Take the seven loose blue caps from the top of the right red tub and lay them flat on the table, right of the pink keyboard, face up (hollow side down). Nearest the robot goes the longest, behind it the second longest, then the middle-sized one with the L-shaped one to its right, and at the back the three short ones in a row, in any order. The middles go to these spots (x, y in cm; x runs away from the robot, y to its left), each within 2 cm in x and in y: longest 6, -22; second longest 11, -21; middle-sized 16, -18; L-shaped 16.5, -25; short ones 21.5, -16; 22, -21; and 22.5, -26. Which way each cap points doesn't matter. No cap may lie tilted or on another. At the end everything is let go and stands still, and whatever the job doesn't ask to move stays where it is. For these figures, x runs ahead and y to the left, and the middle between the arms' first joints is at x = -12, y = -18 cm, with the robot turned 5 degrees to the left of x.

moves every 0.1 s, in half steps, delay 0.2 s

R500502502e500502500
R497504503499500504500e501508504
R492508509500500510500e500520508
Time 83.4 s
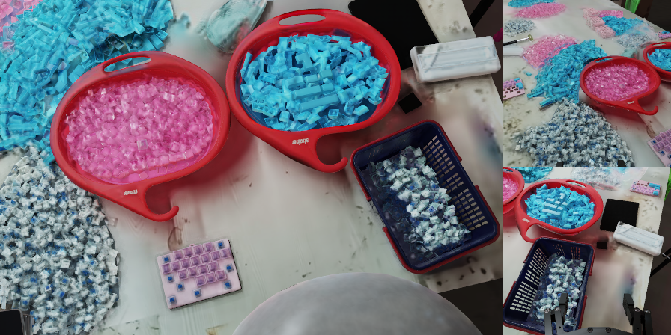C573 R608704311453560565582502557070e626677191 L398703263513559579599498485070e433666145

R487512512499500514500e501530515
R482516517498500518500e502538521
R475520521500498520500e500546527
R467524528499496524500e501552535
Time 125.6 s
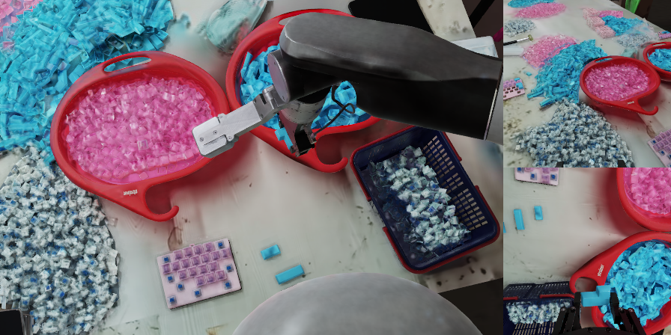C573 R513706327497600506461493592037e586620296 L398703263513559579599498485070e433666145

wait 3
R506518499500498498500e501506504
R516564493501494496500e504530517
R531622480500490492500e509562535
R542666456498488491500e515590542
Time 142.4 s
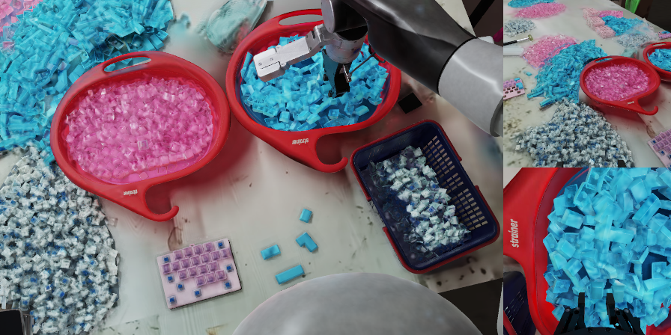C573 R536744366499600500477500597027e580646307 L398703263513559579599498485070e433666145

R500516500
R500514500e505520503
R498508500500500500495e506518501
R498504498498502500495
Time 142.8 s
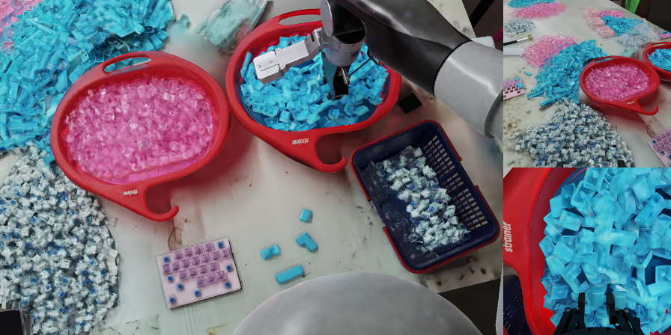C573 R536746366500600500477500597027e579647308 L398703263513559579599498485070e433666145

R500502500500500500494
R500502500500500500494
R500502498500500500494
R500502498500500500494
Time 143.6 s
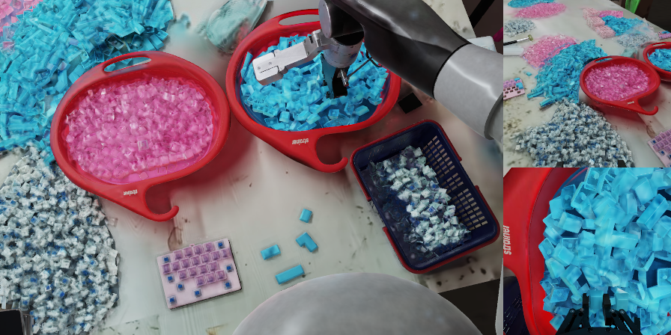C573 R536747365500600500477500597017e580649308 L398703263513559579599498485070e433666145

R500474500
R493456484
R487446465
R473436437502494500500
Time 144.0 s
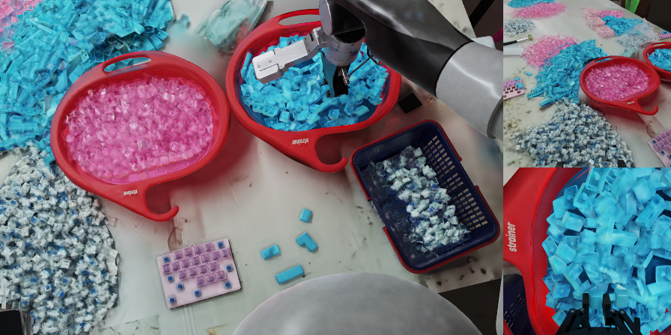C573 R535743364500600499478501597017e582645307 L398703263513559579599498485070e433666145

R466434421502490500500
R462432412500486502500
R464432412502486502500
R464432412502488500500
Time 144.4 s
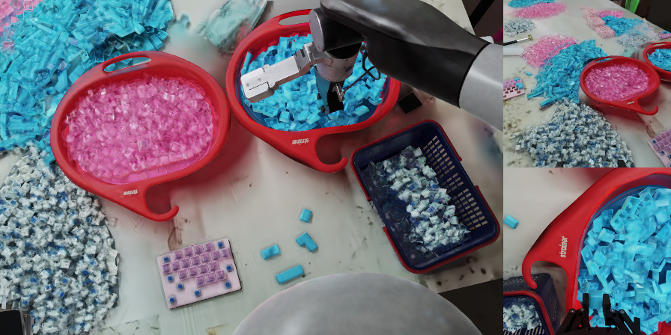C573 R529731348500600499472501596017e587636304 L398703263513559579599498485070e433666145

R464434412502488500500
R464434412502486500500
R464434412502486500500
R478460448502492500500
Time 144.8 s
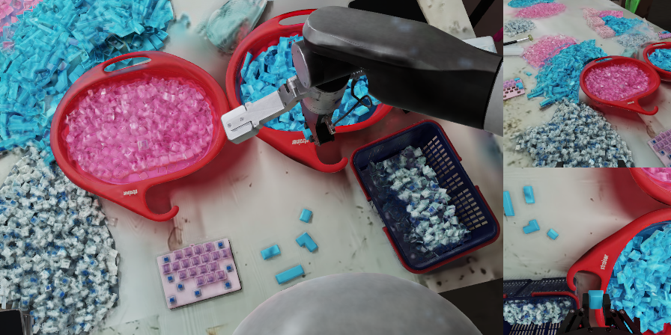C573 R522719330500600499464501593017e590627300 L398703263513559579599498485070e433666145

R491486484e496480491
R500498500e495488495
hold
hold
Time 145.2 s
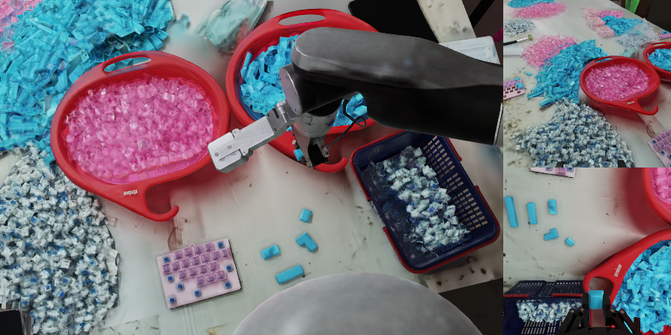C573 R519714323500600500461500592017e590623297 L398703263513559579599498485070e433666145

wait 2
R500524502500494498500e492510507
R497588503503478495500e474534525
R492664490504462491500e452568543
R485712454500448492500e436596552
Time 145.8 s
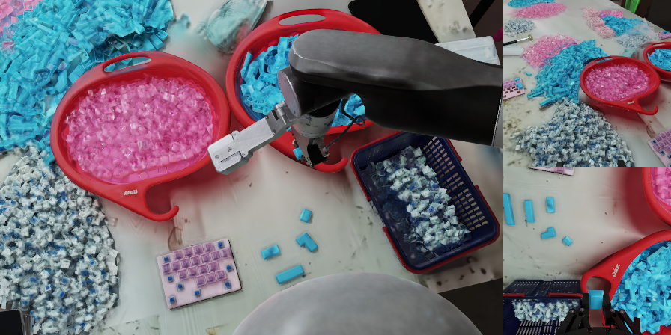C573 R519720325501600503455498589017e586627299 L398703263513559579599498485070e433666145

R478720411492442498500e435608545
R478688391487448501500e444602531
R486620411487466501500e462572516
R496552452492486500500e484532507
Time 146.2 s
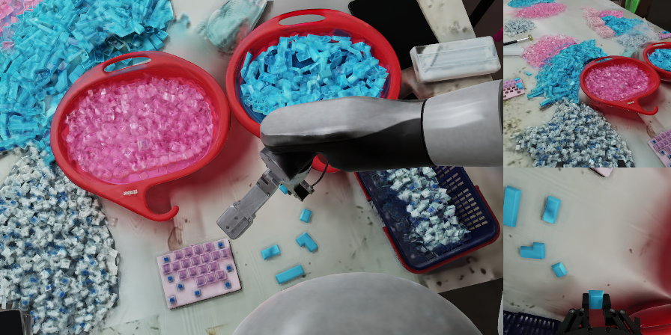C573 R514759314501600503425498566017e577641306 L398703263513559579599498485070e433666145

R501514488
hold
hold
hold
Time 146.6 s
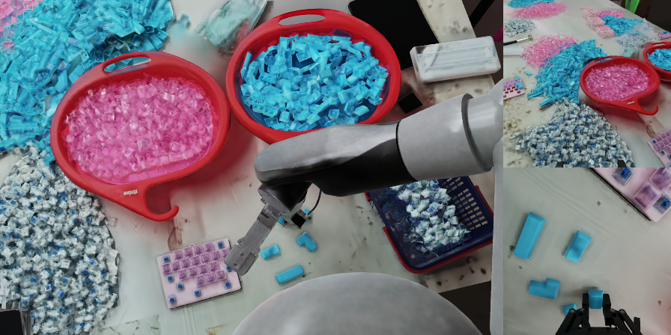C573 R514766308500600500421500561017e573648308 L398703263513559579599498485070e433666145

R500506500
R500512500
R500512500
R500510498e512522503
R500504500500500500514e514518503
R501502496498502502510
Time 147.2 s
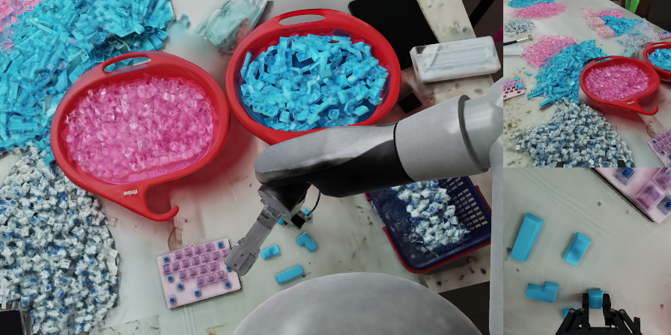C573 R513768308501600501420500560017e573649308 L398703263513559579599498485070e433666145

R500500500500502502506
hold
hold
hold
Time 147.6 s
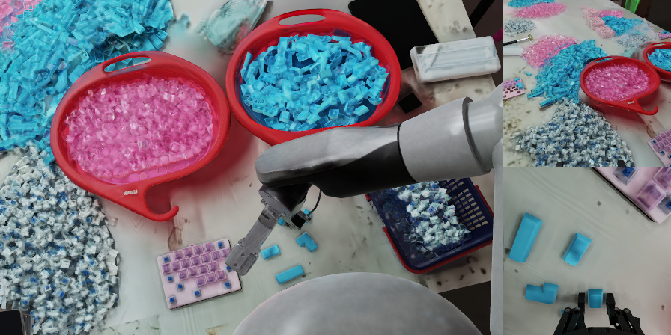C573 R514768308500600500421500561027e575651308 L398703263513559579599498485070e433666145

R500486500
R500474500
R500448502
R500430502
R497422505
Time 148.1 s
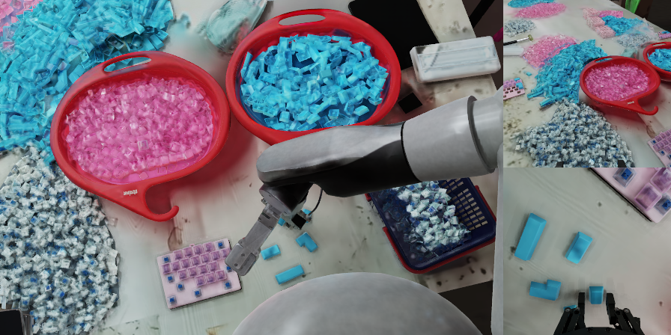C573 R514763307500600499421501561027e577648308 L398703263513559579599498485070e433666145

R496422507
R498428526
R498436547
R496438575502518500500
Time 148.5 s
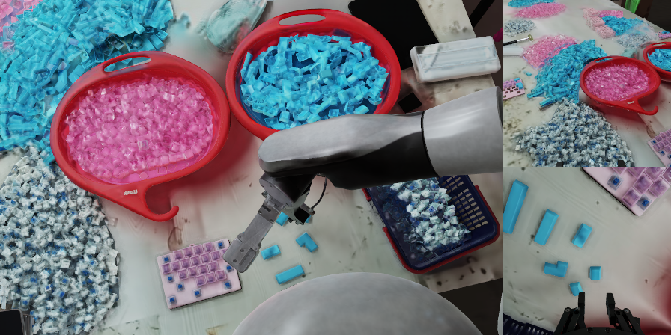C573 R514749308500600499421501561027e580640306 L398703263513559579599498485070e433666145

R496438593502534500500
R496436604502540500500
R497436602502540500500
R495438601504540501500
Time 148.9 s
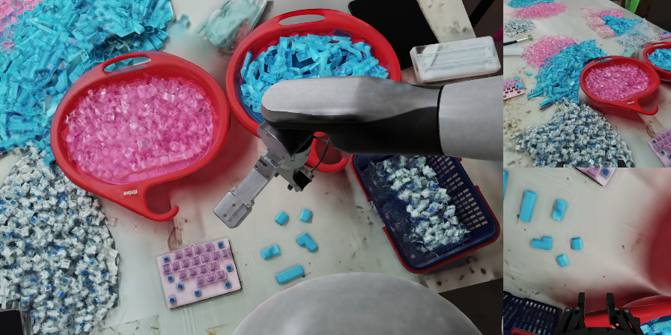C573 R514737324500600499434501575027e580635305 L398703263513559579599498485070e433666145

R495438599502540500500
R496462558502524500500
R495486522502506500500
hold
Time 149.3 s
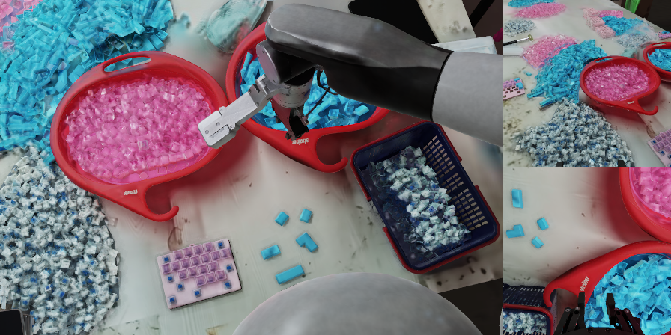C573 R513726342500600500454500589027e578634304 L398703263513559579599498485070e433666145

hold
hold
hold
R502502509500502500500e500502502
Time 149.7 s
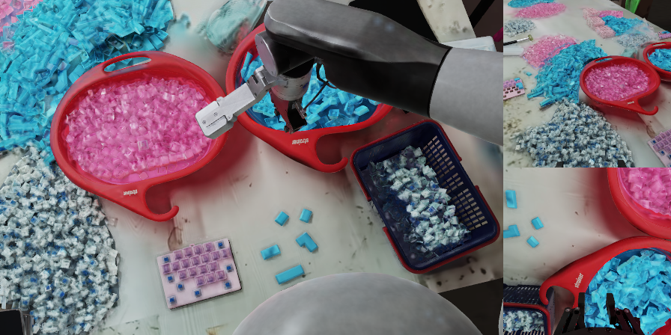C573 R513726342500600500454500589027e577634304 L398703263513559579599498485070e433666145

R510512529500508502500e497514505
R523528556498512502500e494528509
R539542578496516501500e489540514
R553552587498520500500e487548514
R565556590500520500500e489552514
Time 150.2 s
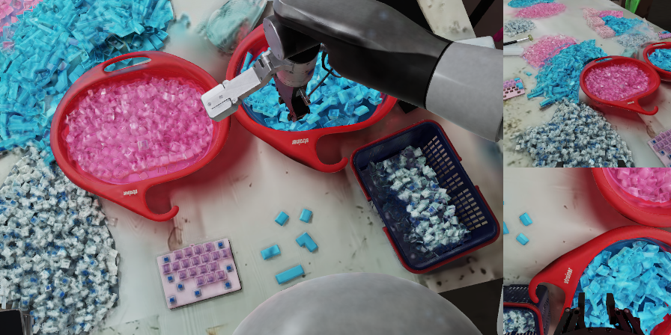C573 R517730353499600499460501592027e576638306 L398703263513559579599498485070e433666145

R572554583500518498500e489552512
R573546571500518498500e490548508
R559536551500512498500e490538506
R539524529500508498500e493524503
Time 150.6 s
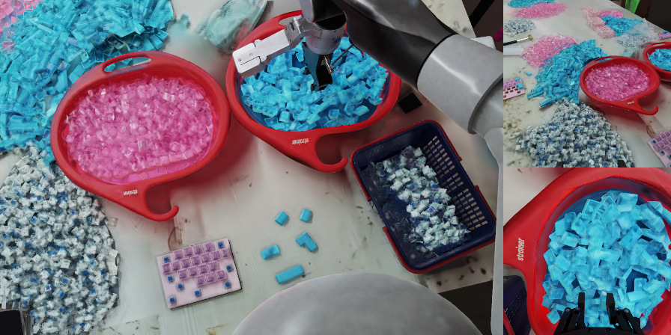C573 R530740370499600500472500596027e574647308 L398703263513559579599498485070e433666145

R514512509e498512502
R502504502
hold
hold
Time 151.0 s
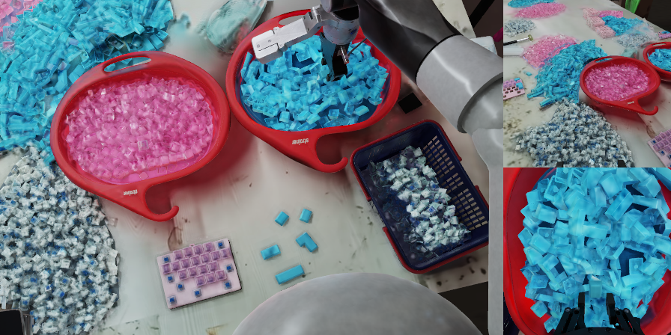C573 R535743374500600500476500597027e573651308 L398703263513559579599498485070e433666145

hold
R498508500500498500500
R498514500500496500500
R498518500
R500518500
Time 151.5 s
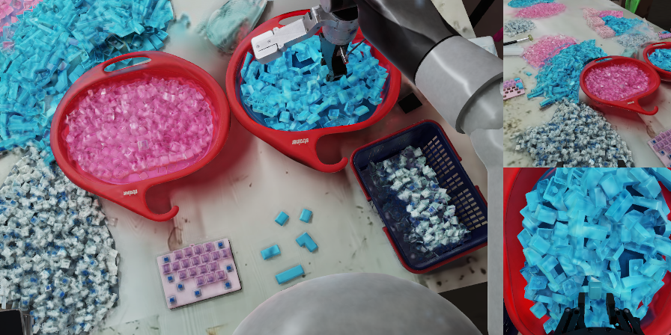C573 R535744374500600500474500597027e572652308 L398703263513559579599498485070e433666145

R500516500
R500512500
R500506500500500500495
R500502500500500500495
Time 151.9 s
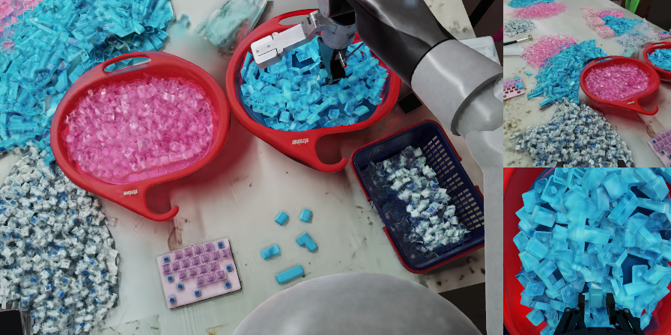C573 R535747373500600500474500597027e572654309 L398703263513559579599498485070e433666145

R500500502500500500494
R500502502500500500494
R500502500500500500494
R500500498500500500494
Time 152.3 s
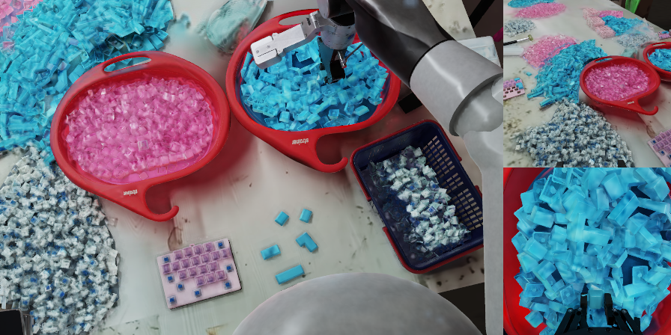C573 R535747374500600500474500597019e571654309 L398703263513559579599498485070e433666145

R500500500500500500494
R502500502500500500495
R502498502500500500495
R500488498500500500507
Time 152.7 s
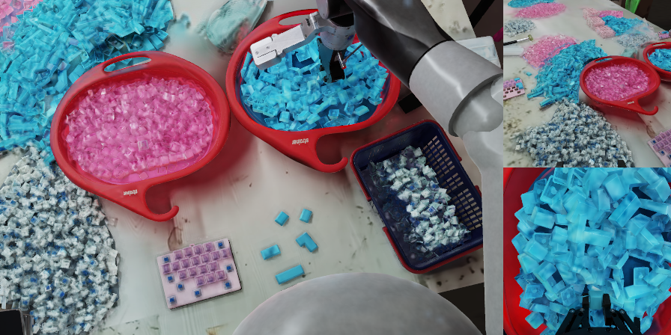C573 R535747374500600500474500597017e571654309 L398703263513559579599498485070e433666145

R500474498
R491454484
R482444468
R467436442502494500500
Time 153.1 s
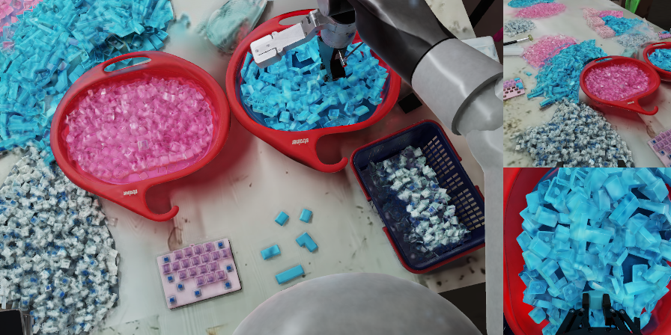C573 R534743372500600499474501597017e573650308 L398703263513559579599498485070e433666145

R461432424502490500500
R455430415502490502500
R456430417502490502500
R457432415502490500500
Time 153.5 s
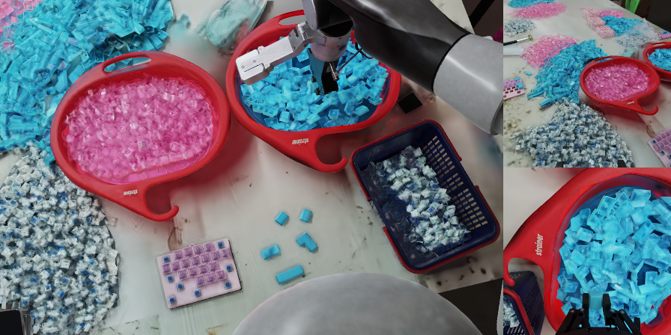C573 R527731357500600499470501595017e579638305 L398703263513559579599498485070e433666145

R457432415502490500500
R455434415502488500500
R456434417502488500500
R474458449500494500500
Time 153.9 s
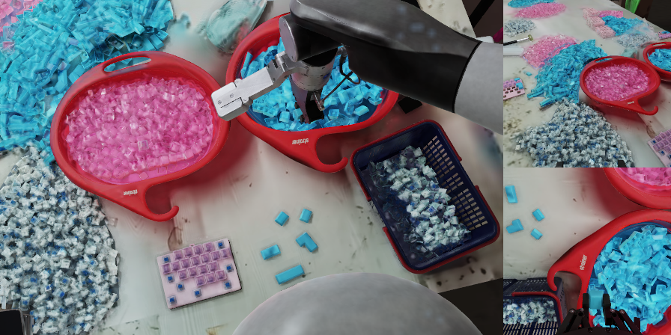C573 R518719340500600500464500593017e582628302 L398703263513559579599498485070e433666145

R491484484
hold
hold
R497524497502494498500e493508505
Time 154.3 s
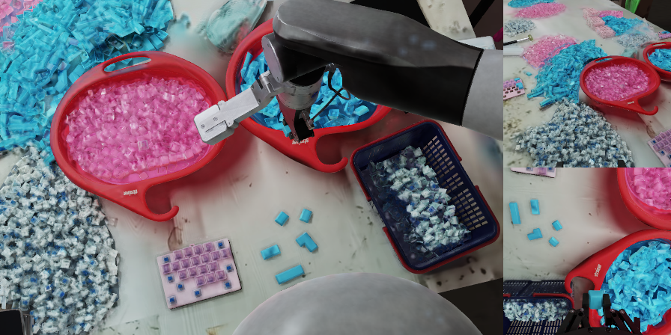C573 R515714333500600500461500592017e581626300 L398703263513559579599498485070e433666145

R483590484503478495500e469534520
R468668450502458490500e439568536
R455716404498446491500e420594540
R447718364493442496500e418606531
R452682353489448504500e428600519
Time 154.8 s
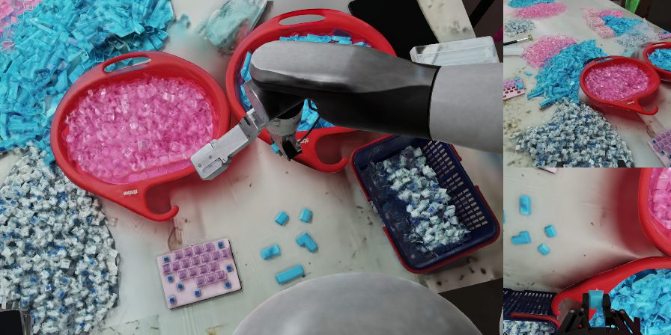C573 R508741327503600505439498579017e573635304 L398703263513559579599498485070e433666145

R470616383489466506500e455568509
R492548443494486501500e481530502
R499512485
hold
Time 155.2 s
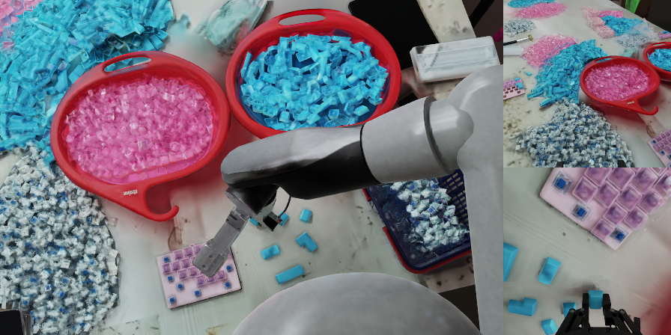C573 R501766305500600500421500562017e563648307 L398703263513559579599498485070e433666145

hold
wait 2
R500506500
R500510500
R500510500
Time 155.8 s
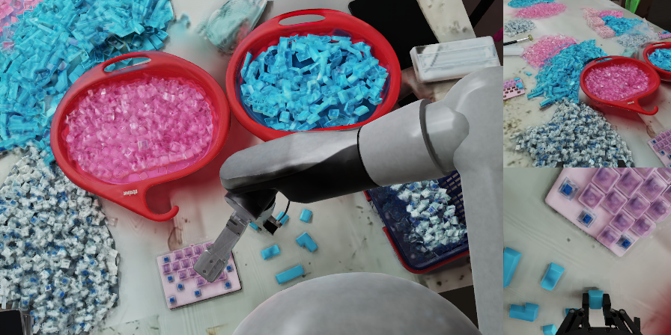C573 R501766305500600500421500561017e562650307 L398703263513559579599498485070e433666145

R502508500e511522504
R500506500500500500514e512518503
R500504498498502502509
R500500500500500500506
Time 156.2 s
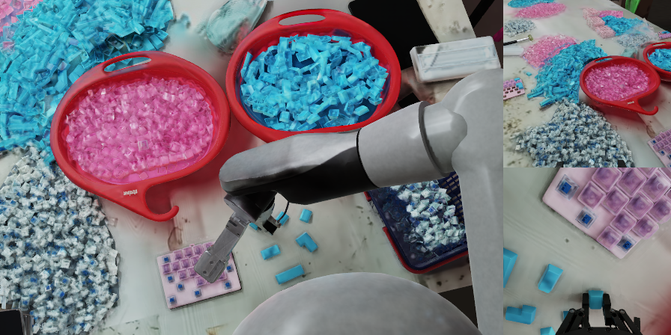C573 R501768305500600500421500561020e563652308 L398703263513559579599498485070e433666145

hold
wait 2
R500486500
R500474500
R500450502500500502540
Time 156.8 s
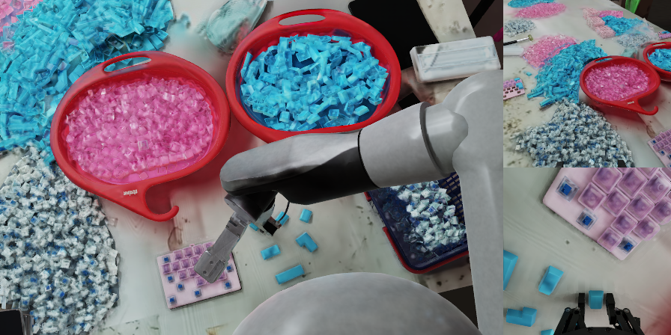C573 R501767305501600500421500561027e564651308 L398703263513559579599498485070e433666145

R500432502500500502540
R499422506502500500532
R499422506502500500512
R496424520e522460492
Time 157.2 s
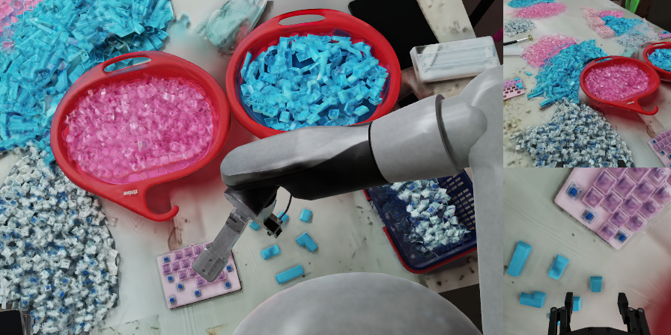C573 R501756305501600499421501561066e566645307 L398703263513559579599498485070e433666145

R494426536
R492426556
R489424569
R488422573
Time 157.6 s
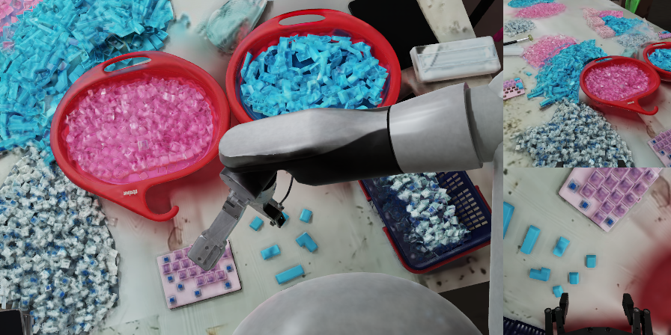C573 R501741310501600499420501561069e569637305 L398703263513559579599498485070e433666145

R488422573
R492454545
R496484518e495486493
Re495490495
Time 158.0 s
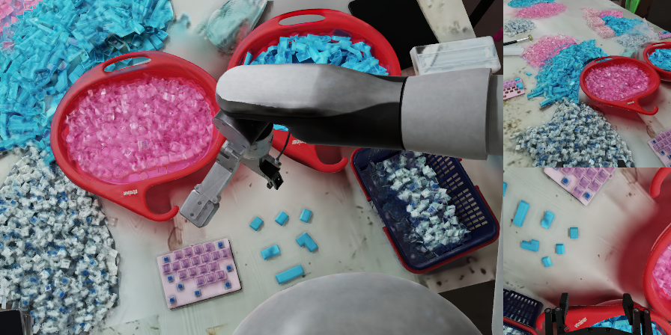C573 R499728323500600500421500561069e570632304 L398703263513559579599498485070e433666145

hold
hold
hold
hold
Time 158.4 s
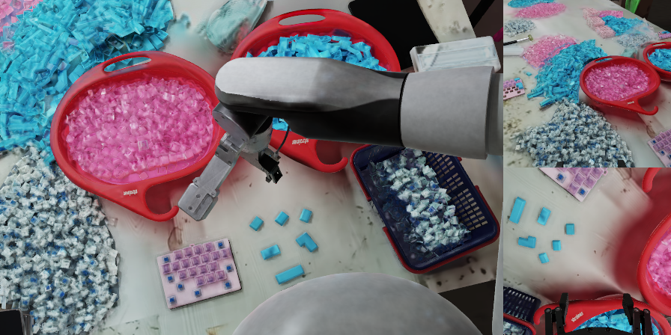C573 R499728323500600500421500561069e569630303 L398703263513559579599498485070e433666145

hold
hold
hold
hold
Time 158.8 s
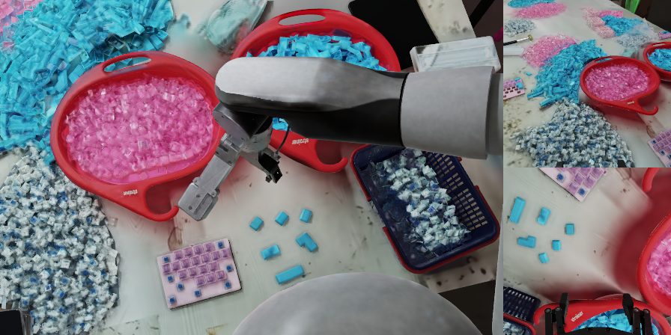C573 R499728323500600500421500561069e569630303 L398703263513559579599498485070e433666145

hold
hold
hold
hold
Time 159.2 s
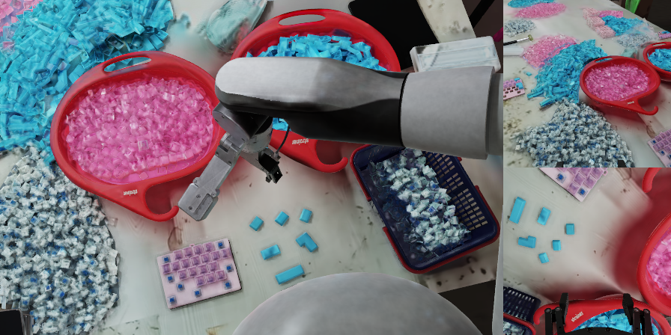C573 R499728323500600500421500561069e569630303 L398703263513559579599498485070e433666145

hold
hold
hold
hold
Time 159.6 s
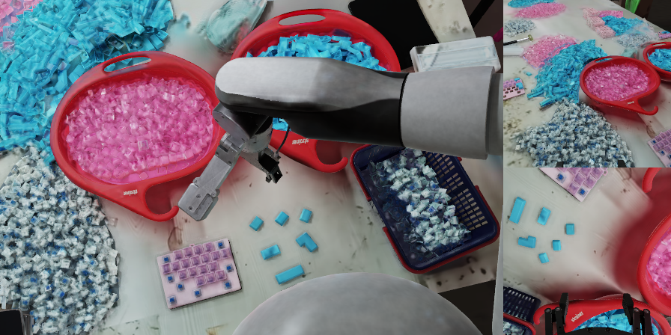C573 R499728323500600500421500561069e569630303 L398703263513559579599498485070e433666145

done
